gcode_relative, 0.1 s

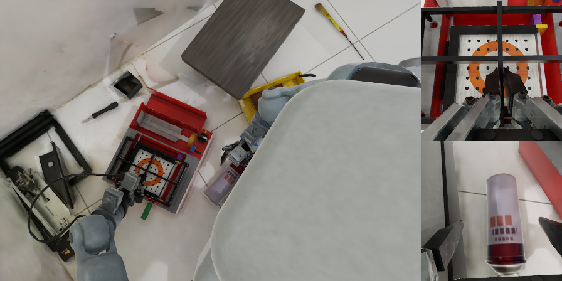R 115 -94 115, 2 64 -77, 97 -19 -13, 90. L 351 60 118, 9 -61 -79, -99 -14 0, 6. Camera 113 39 1200, 11 -17 -98, -85 -53 0

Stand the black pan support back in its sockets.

T2 G91 G1 X0.0 Y0.0 Z0.0 A0.0 B0.0 C0.0 S0.0
